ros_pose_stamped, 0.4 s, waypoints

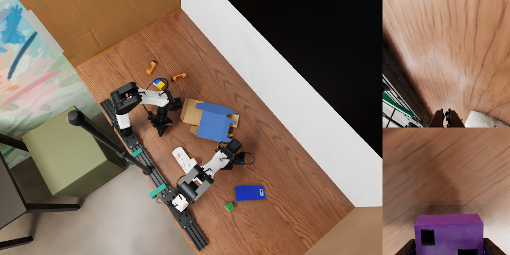R 355 -215 35, 16 -13 -98, -57 -82 1, 38. L 151 120 61, -49 -46 -74, 86 -14 -48, 0. Camera 56 -272 1349, 19 24 -95, 81 -59 1
right_pose: {position: {x: 0.3547, y: -0.2152, z: 0.0354}, orientation: {x: 0.948, y: -0.299, z: 0.099, w: 0.038}}
right_gripper: {position: 0.0377}
left_pose: {position: {x: 0.1514, y: 0.1196, z: 0.0611}, orientation: {x: -0.664, y: -0.656, z: 0.359, w: 0.009}}
left_gripper: {position: 0.0000}

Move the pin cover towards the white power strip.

right_pose: {position: {x: 0.3147, y: -0.2081, z: 0.0456}, orientation: {x: 0.862, y: -0.490, z: 0.111, w: 0.066}}
right_gripper: {position: 0.0001}
left_pose: {position: {x: 0.1521, y: 0.1201, z: 0.0604}, orientation: {x: -0.668, y: -0.654, z: 0.355, w: 0.009}}
